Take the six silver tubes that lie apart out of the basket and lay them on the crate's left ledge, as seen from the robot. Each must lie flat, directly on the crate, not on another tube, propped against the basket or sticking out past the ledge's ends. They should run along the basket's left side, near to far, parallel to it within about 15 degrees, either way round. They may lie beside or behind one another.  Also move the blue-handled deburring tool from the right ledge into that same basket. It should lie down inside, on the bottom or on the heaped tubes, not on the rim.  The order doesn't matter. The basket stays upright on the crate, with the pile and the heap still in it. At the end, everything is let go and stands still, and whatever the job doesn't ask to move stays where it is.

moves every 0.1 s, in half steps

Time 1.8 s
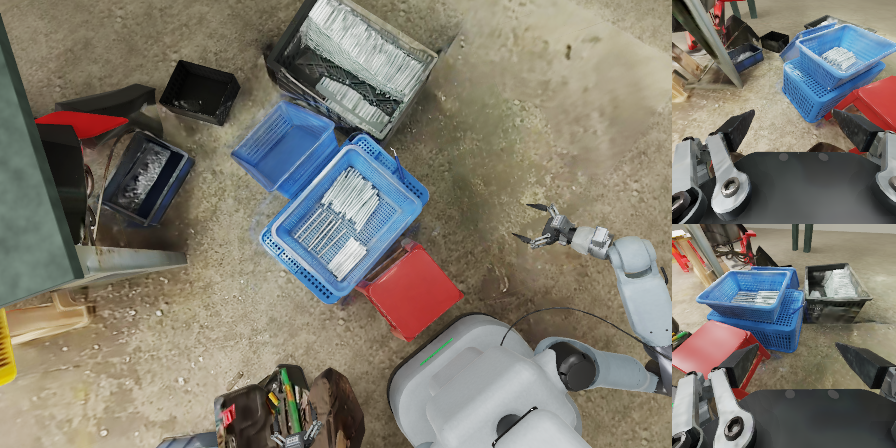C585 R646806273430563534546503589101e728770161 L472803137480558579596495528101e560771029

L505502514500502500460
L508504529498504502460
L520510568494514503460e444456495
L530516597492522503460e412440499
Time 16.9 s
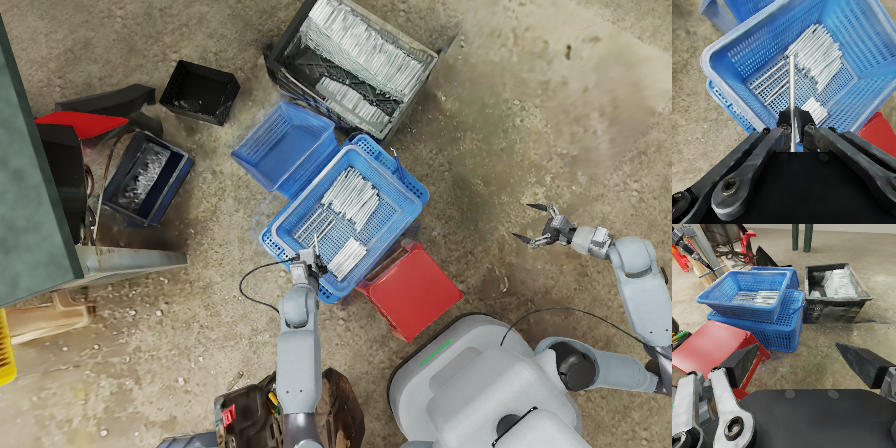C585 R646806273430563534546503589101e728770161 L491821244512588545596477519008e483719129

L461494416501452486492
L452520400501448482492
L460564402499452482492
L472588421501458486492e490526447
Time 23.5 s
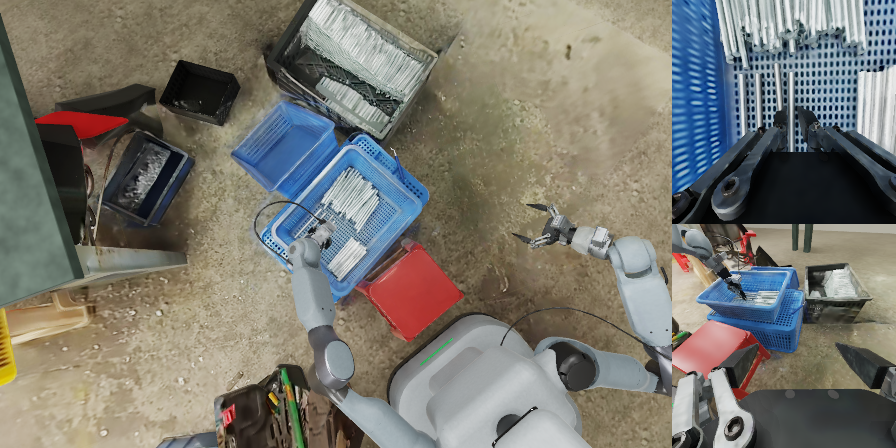C585 R646806273430563534546503589101e728770161 L495870267521594528576502435012e499752173

L498504500500500500484
L498502500500500500493
L500502500500500500493
L500502500500500500493
hold
L500494500
L500488500
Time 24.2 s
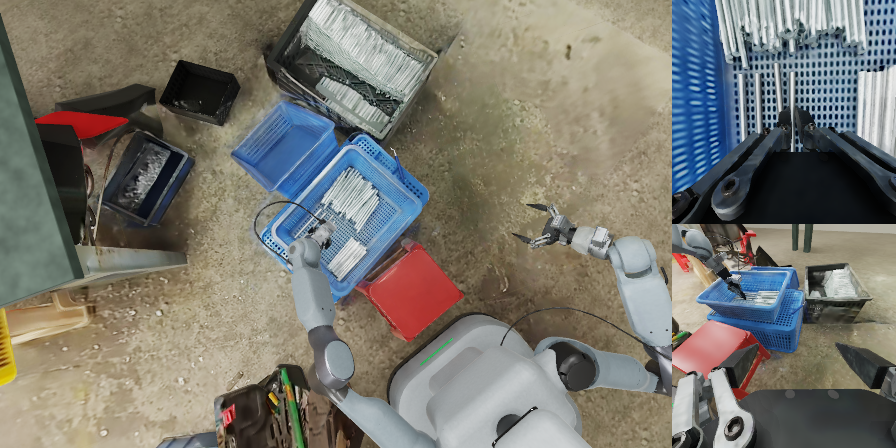C585 R646806273430563534546503589101e728770161 L495870267521594528576502435008e498750173

L502452500500496500493
L504418502500490498493
L506384502502478496493
L508374495502468494493e461424439
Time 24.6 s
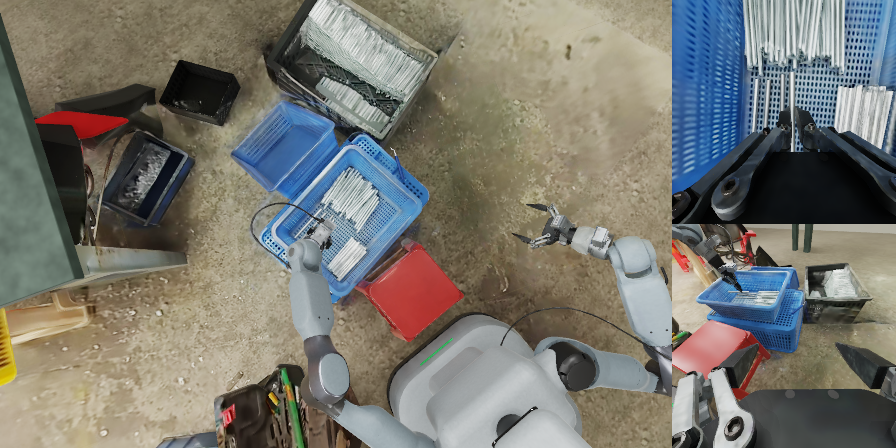C585 R646806273430563534546503589101e728770161 L495853266519593530584500446008e495740167

L508372481503460492493e458428424
L510376473503454490493
L501402460501458490493
L494424455501462490493
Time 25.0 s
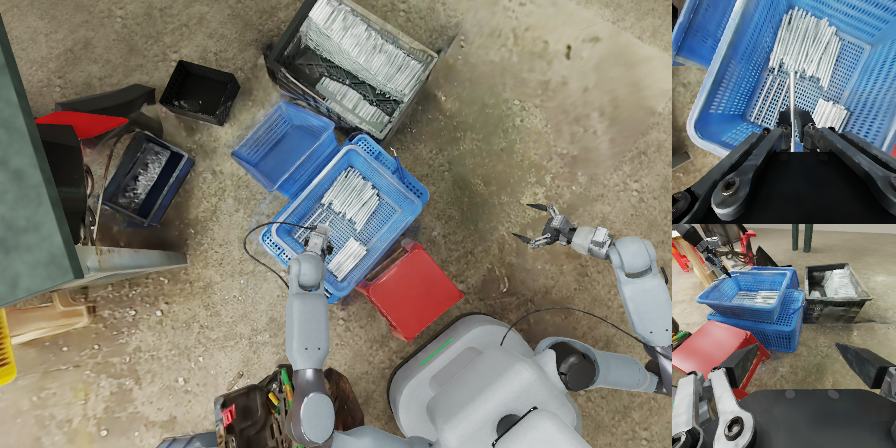C585 R646806273430563534546503589101e728770161 L495831260514592537597494477008e487727151

L480448446501464492493e504418448
L469458439498464498493
L456474424498460496493
L459482418501458492493
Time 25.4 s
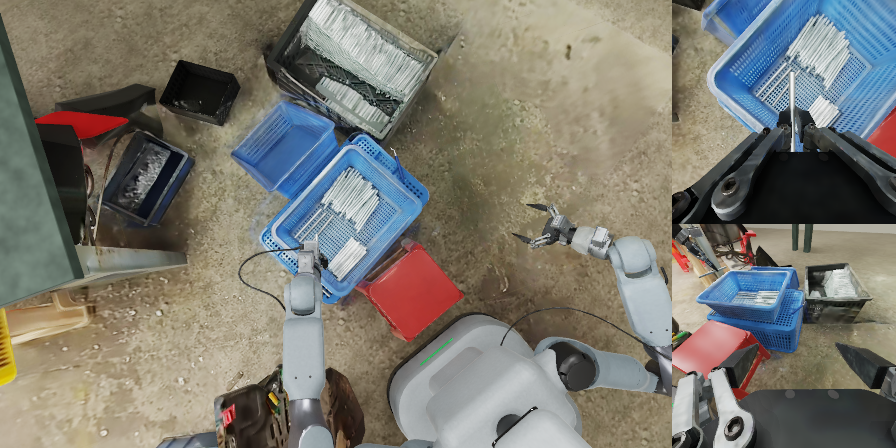C585 R646806273430563534546503589101e728770161 L489823248507591541599489507008e486716138

L452504404499450490493e495464419
L450520398499444488493e500464426
L450554400499444492493
L461582412499446492493
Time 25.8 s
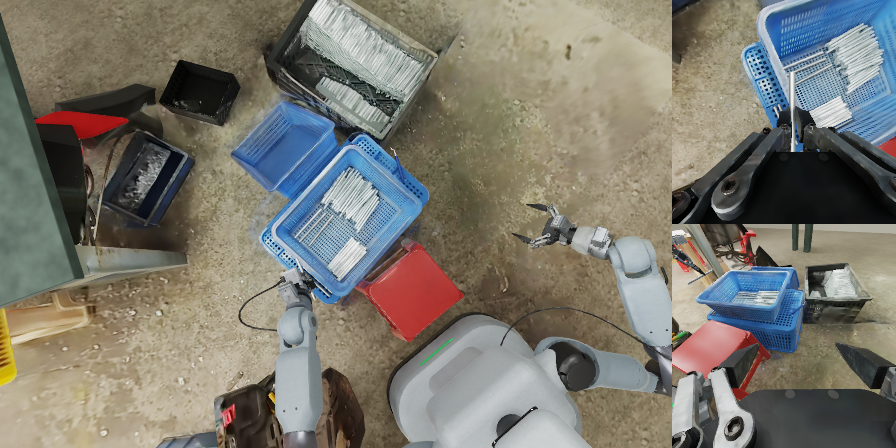C585 R646806273430563534546503589101e728770161 L478829230496590543587482547008e484714124

L488608433497454490493
L496622450499460490493
L505630464499468492493
L508632473497472494493
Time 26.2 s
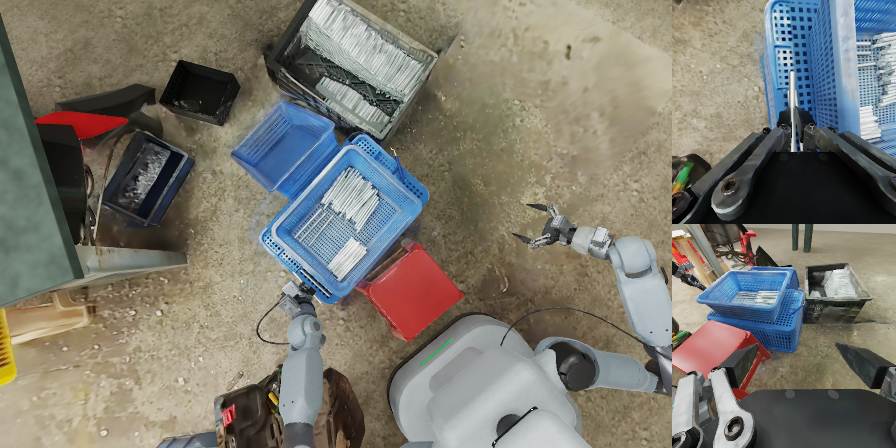C585 R646806273430563534546503589101e728770161 L477853223490591541569477569008e480724124

L511612487496482496493e480584520
L510590497498490496493e483582511
L504556504502492496493
L502534504
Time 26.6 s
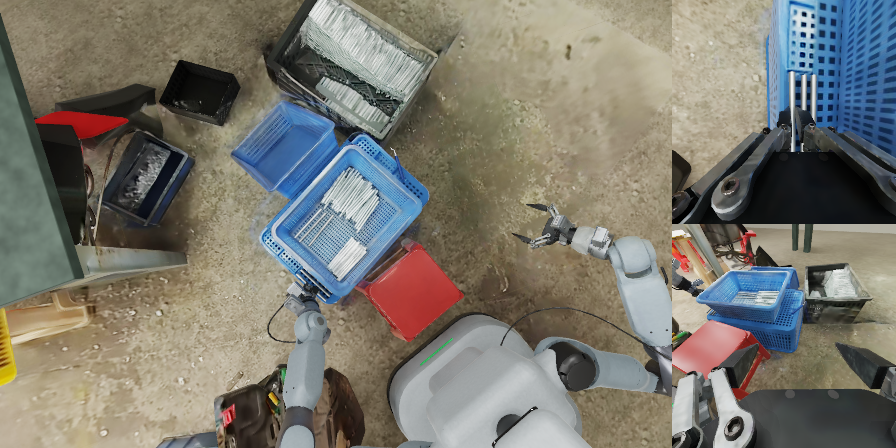C585 R646806273430563534546503589101e728770161 L479869222489592539563476574008e477737127

L501514508
L501508506e495524490
L500502504500500500514e493524483
L500500500500498500508
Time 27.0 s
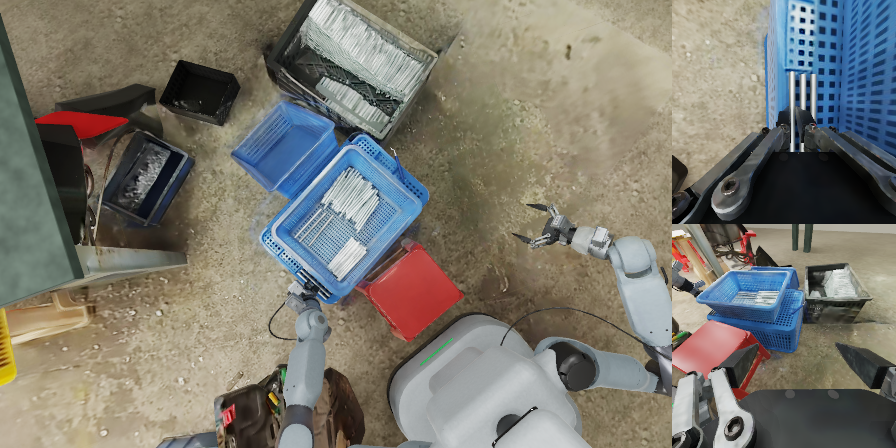C585 R646806273430563534546503589101e728770161 L479871222489591539563476574012e477741127

L498498502500500500505
hold
hold
hold
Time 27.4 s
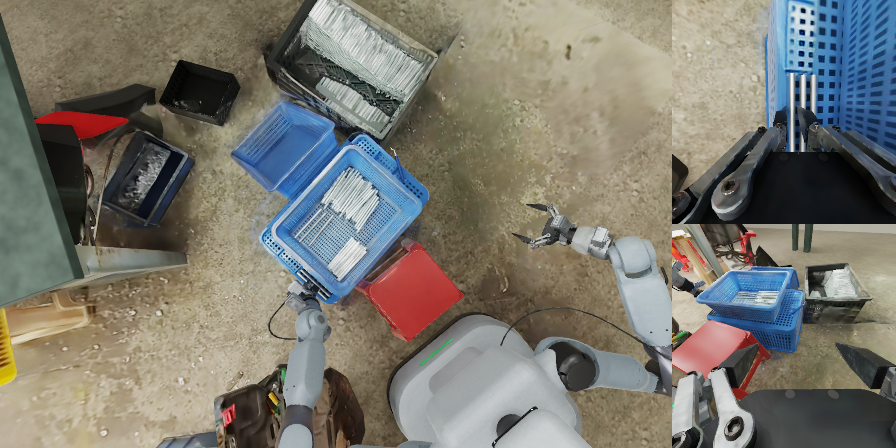C585 R646806273430563534546503589101e728770161 L479871223489592539563477574015e477741127

hold
L500494498
L498488498
L496458500500504502500
L492430499500508502500e498478458
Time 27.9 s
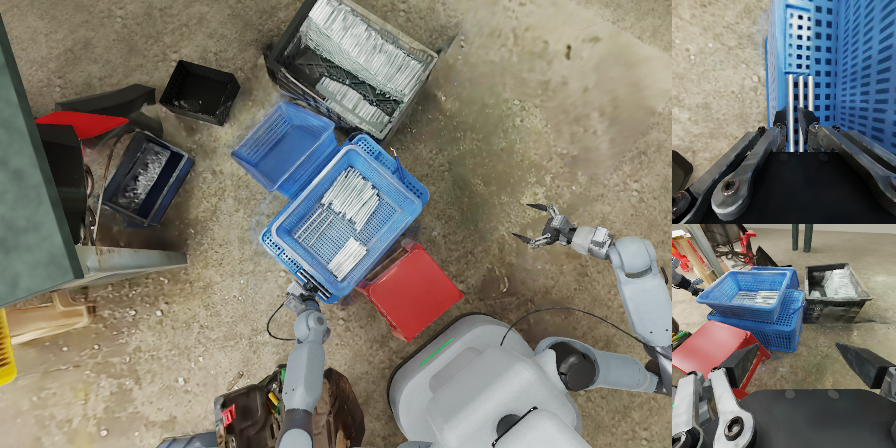C585 R646806273430563534546503589101e728770161 L478865222489592538565477573015e477738124

L491394509502518504500e500466446
L495372518501526506500
L499358536503538508500
L501362542503544510500
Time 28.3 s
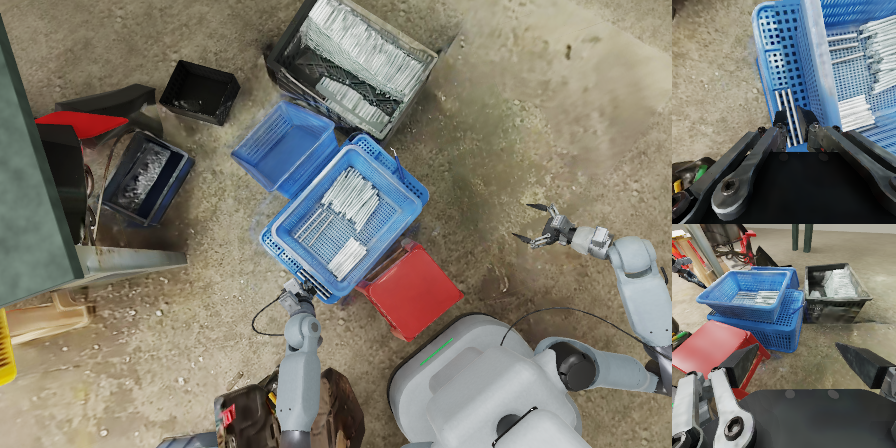C585 R646806273430563534546503589101e728770161 L478841225495592540581480555015e478729117

L503384554501548510500
L510402567501554512500
L514436567501548510500e529436567
L513462563501542510500e536434577
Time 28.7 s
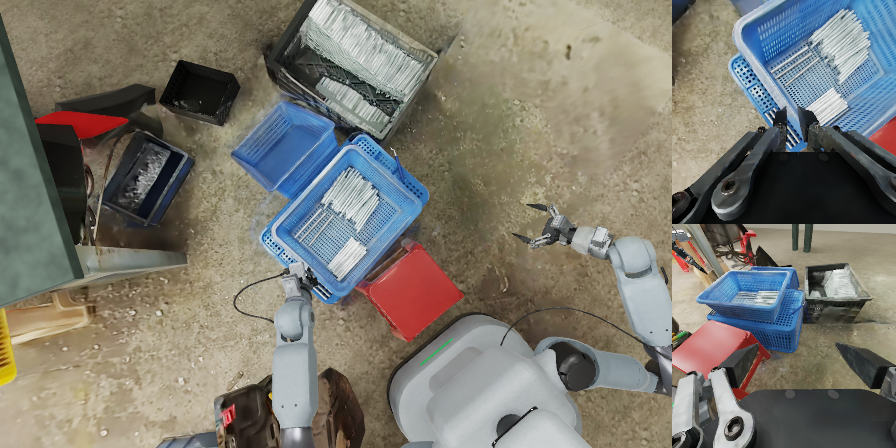C585 R646806273430563534546503589101e728770161 L482824237505591541597486520015e482719126

L507488559499542512500
L511500563499542510500
L520528574499550510500e535498605
L527548585501558512500e548506626
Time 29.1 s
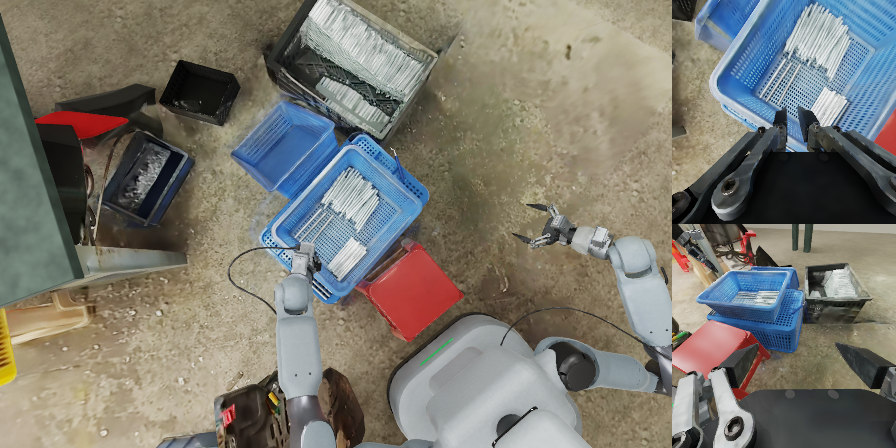C585 R646806273430563534546503589101e728770161 L487827251513592538598493483015e488717145

L518582574497556514500
L512604569497552512500
L511620559499544510500
L508624551501536510500
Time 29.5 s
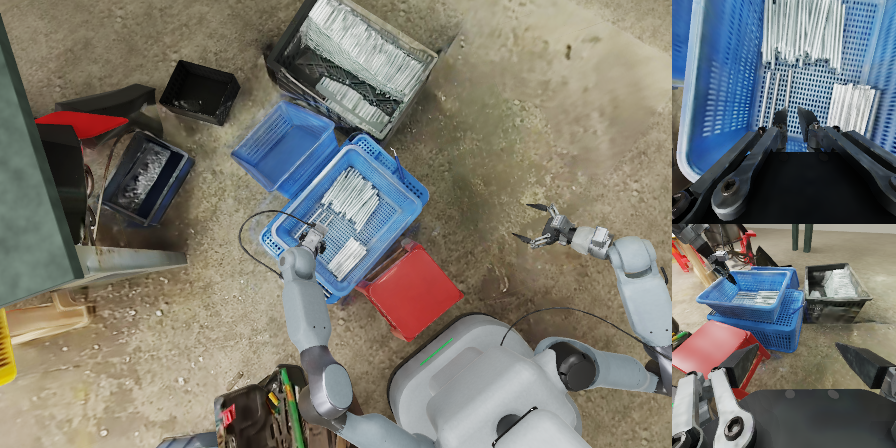C585 R646806273430563534546503589101e728770161 L490848264518593532585501448015e496730166

L501604530500522506500
L499580516498510502500e508584525
L491544509e496556504
L501522508
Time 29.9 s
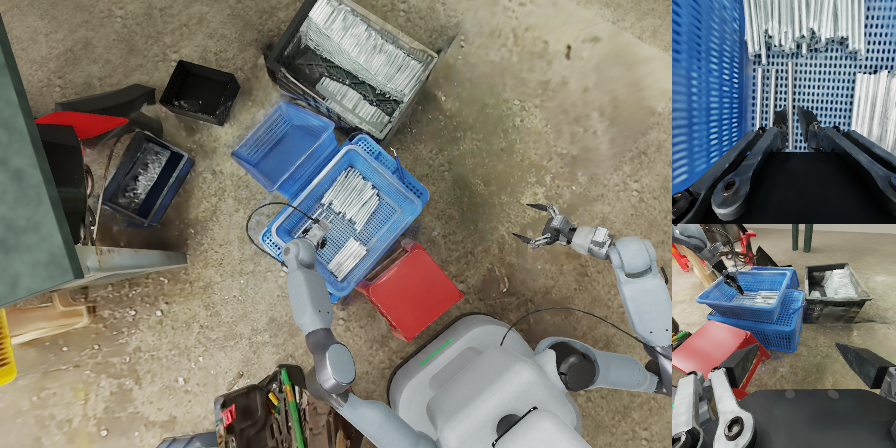C585 R646806273430563534546503589101e728770161 L490862267519594529581502441015e499745173

L500506504
hold
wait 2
L503512506
L505524508502502500500
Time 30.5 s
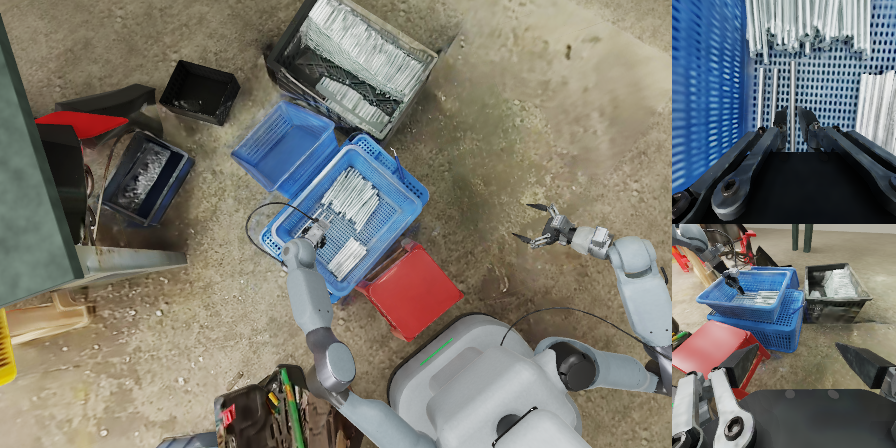C585 R646806273430563534546503589101e728770161 L490864267519594529581502441015e499747173

L505530506
L502530504
L500522504
L500516502e496522496
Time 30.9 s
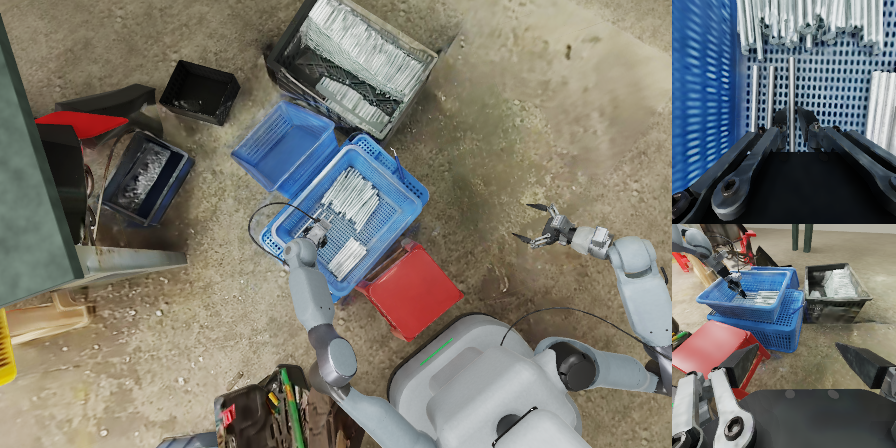C585 R646806273430563534546503589101e728770161 L491870268519594530580502440015e500751174

L498508502e495516494
L502504500
L502504498500500500484
L502504498500500500484
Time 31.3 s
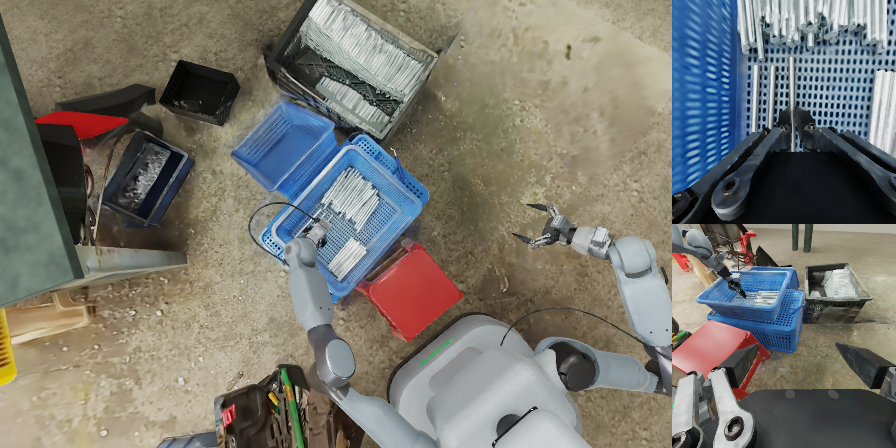C585 R646806273430563534546503589101e728770161 L491870268519593530580503441008e499753174

L500502498498500500492
L500502498498500500493
L500502500500500502493
hold
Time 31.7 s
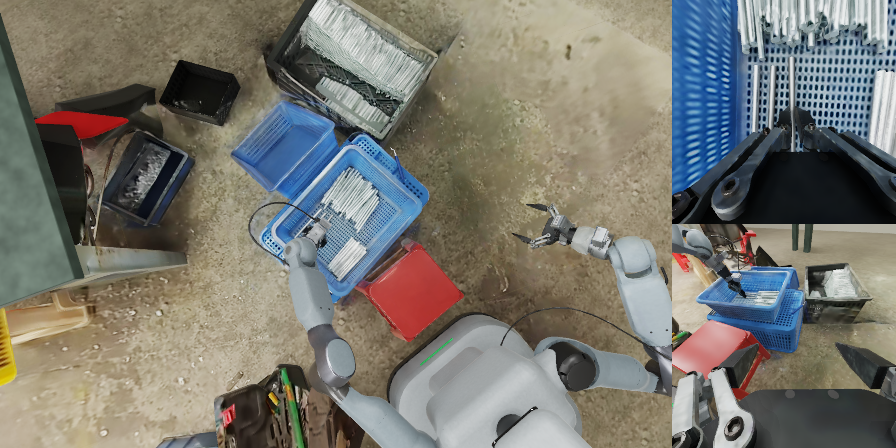C585 R646806273430563534546503589101e728770161 L490870268519594530580503441008e500753174

hold
hold
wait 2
L502494498
L502488498
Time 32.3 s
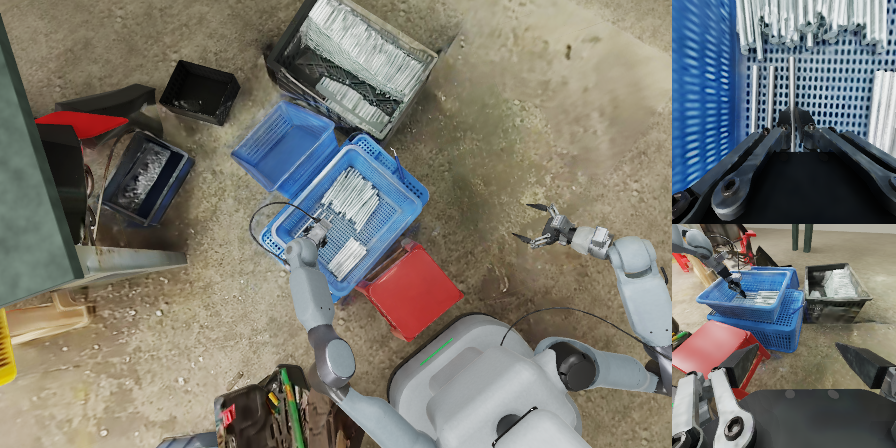C585 R646806273430563534546503589101e728770161 L491870268519594530580503440008e499752174

L498450500502494496493
L492414503504488494493
L482380502509474491493
L484368497509466485493e450434426
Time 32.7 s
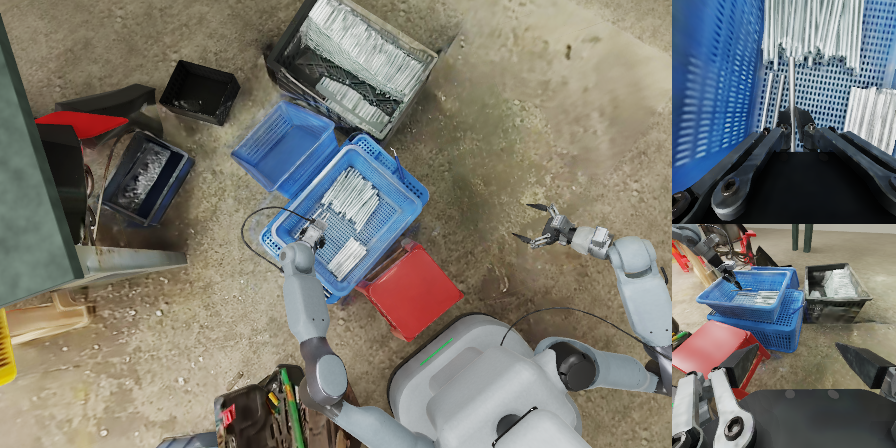C585 R646806273430563534546503589101e728770161 L490856268519592534587501450008e494742168

L475366486508458479493e451444416
L473368488508452475493
L460380479506448474493
L450390472506446472493
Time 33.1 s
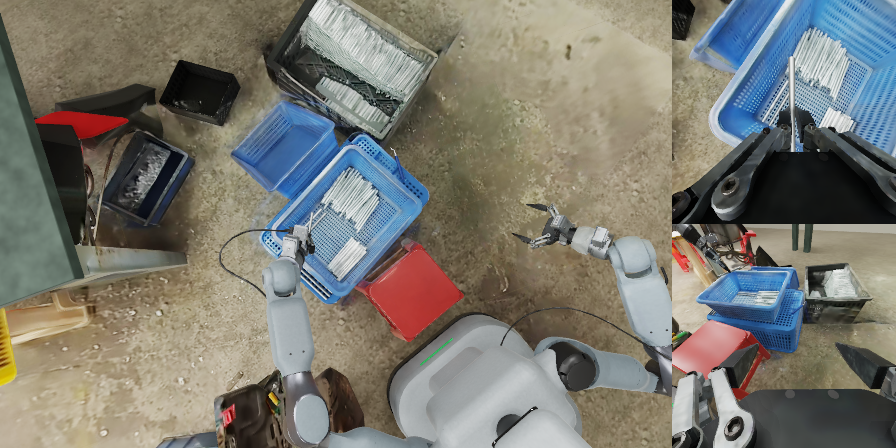C585 R646806273430563534546503589101e728770161 L482828263520586546598483489008e485732148

L441424465506450474493e480466428
L437448461504454476492e493456445
L416494443500454478493
L399520433498450478493
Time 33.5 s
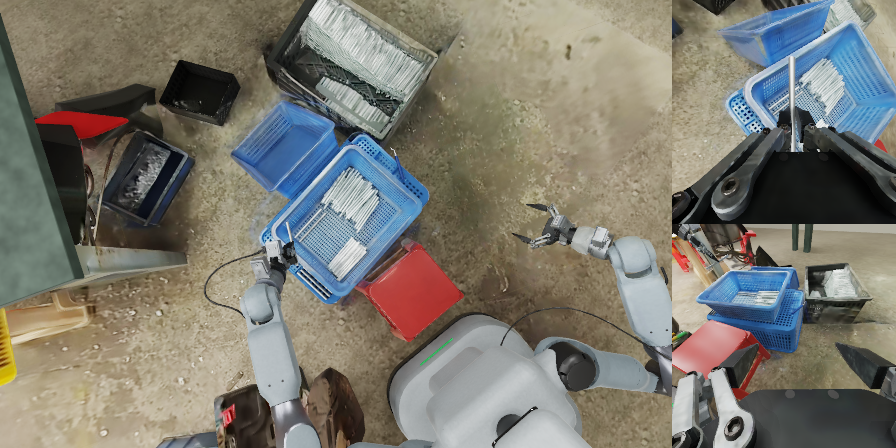C585 R646806273430563534546503589101e728770161 L468820255518581555591465523008e481728135

L409564436496450476493e487518465
L424590450496454478493
L449618468496458482493
L465628485497460484493
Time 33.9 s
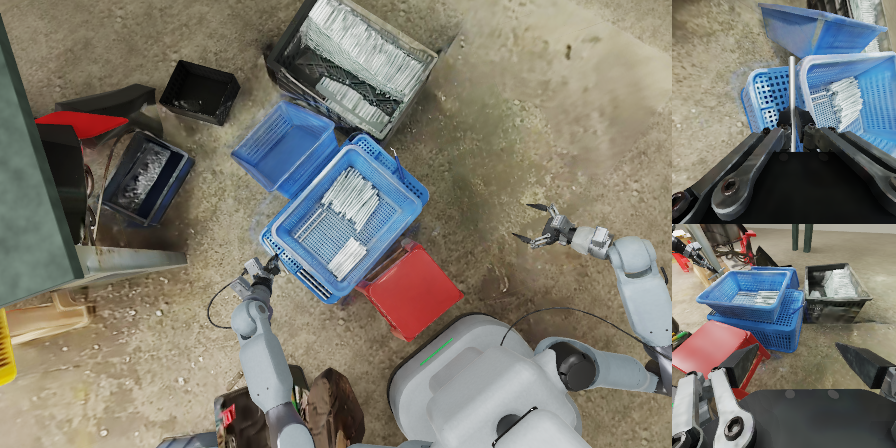C585 R646806273430563534546503589101e728770161 L455839247511580559571452552008e479736132

L496632506497468484493
L505630516497472488493e506572547
L512608523499482492493
L512590519498488496493
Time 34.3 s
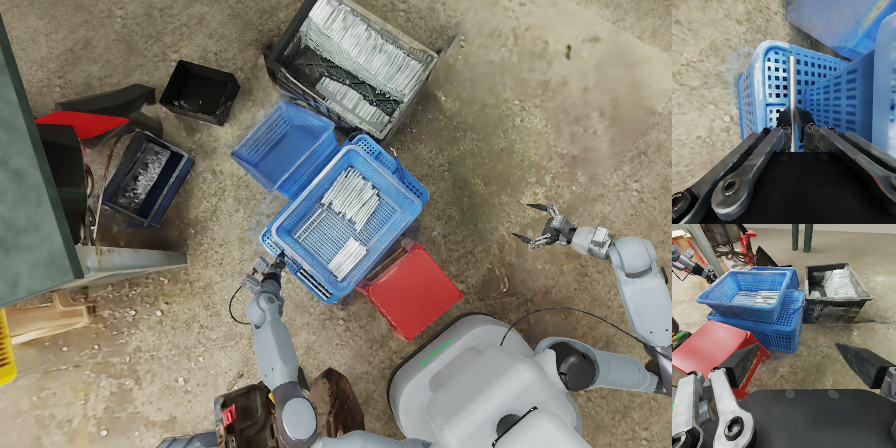C585 R646806273430563534546503589101e728770161 L457863251508581559557448564008e479749140

L504556518500492498493
L505532514
L497510512
L497504508e500516496
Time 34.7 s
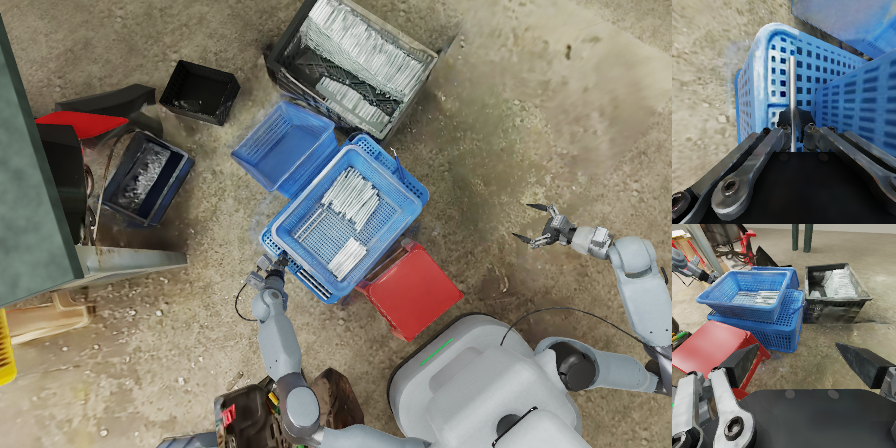C585 R646806273430563534546503589101e728770161 L458870253507581558556448565008e481755143

L498498506502500500514e499512494
L496494502502498498508
L494494501500498500505
L492498499
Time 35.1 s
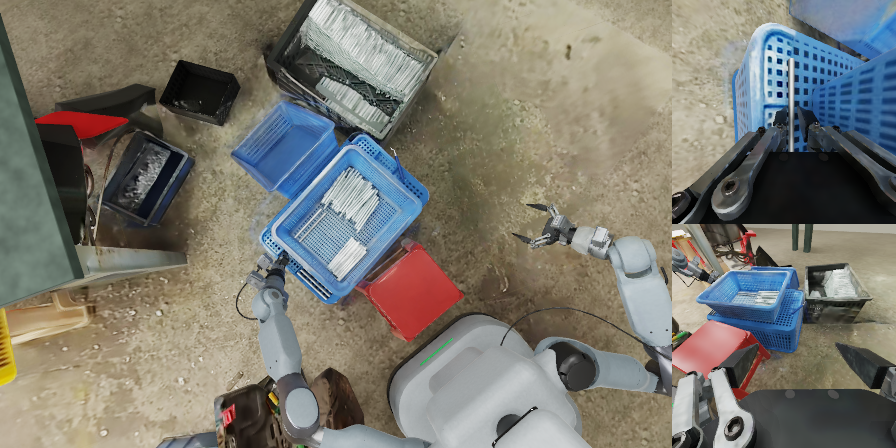C585 R646806273430563534546503589101e728770161 L459869253508580559555447565015e480756142

L494498500
L496498500
L496498500
L496498502
L496498502
L496498502
L496498502
L496498500
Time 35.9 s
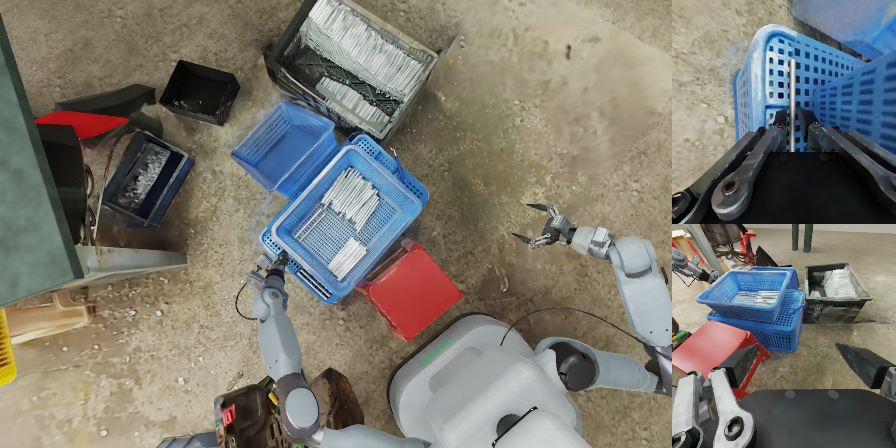C585 R646806273430563534546503589101e728770161 L458869253507581559555448565015e480756142

hold
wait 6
L496494500
L494490498
L491462489500504502500
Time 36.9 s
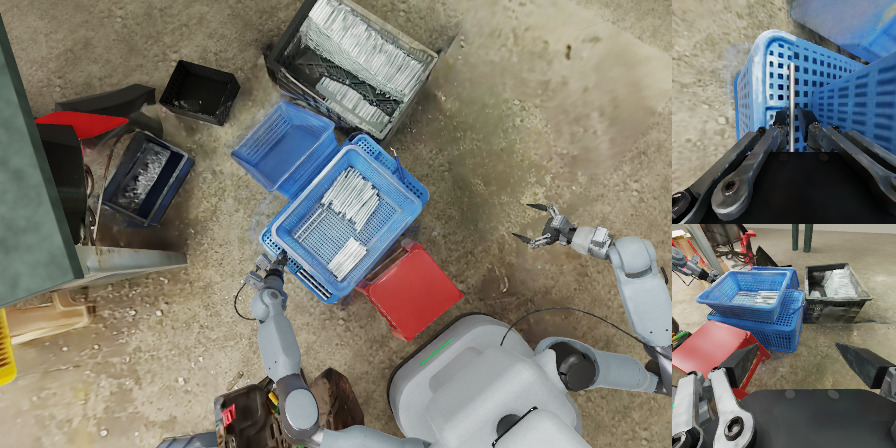C585 R646806273430563534546503589101e728770161 L458867252507581559556448565015e480754141

L488438481500508504500
L486400481501520510500
L494378479501534514500
L503366490502544520500
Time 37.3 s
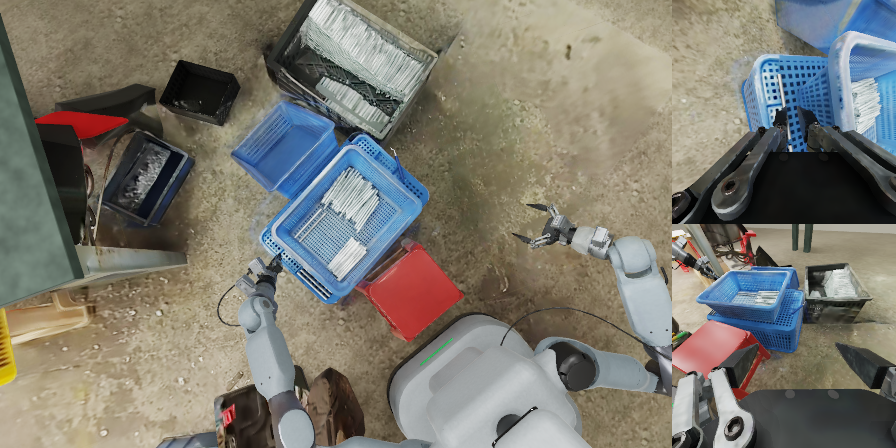C585 R646806273430563534546503589101e728770161 L455847247511582557572454553015e478742135

L508368497500552526500
L529394512500558526500
L538414527500558528500
L551458536498560528500e537438567
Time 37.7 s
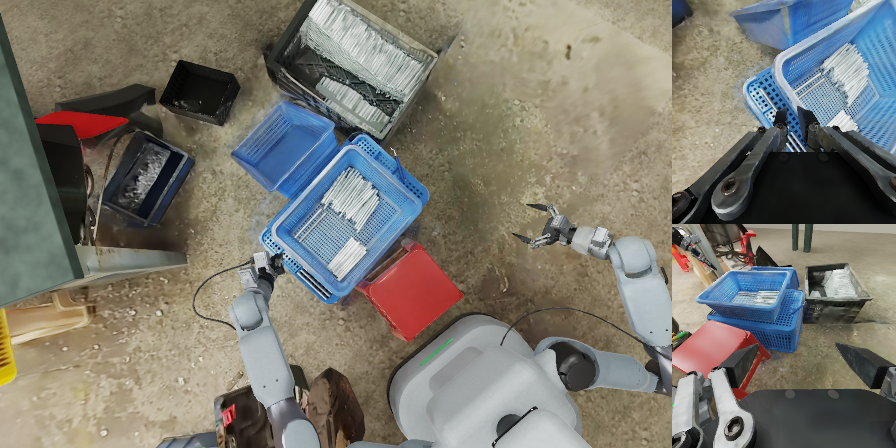C585 R646806273430563534546503589101e728770161 L461828249517585551594471516015e482729138

L554482549500560528500e543450584
L552524546497560532500
L554544553500558530500
L562574553498558528500
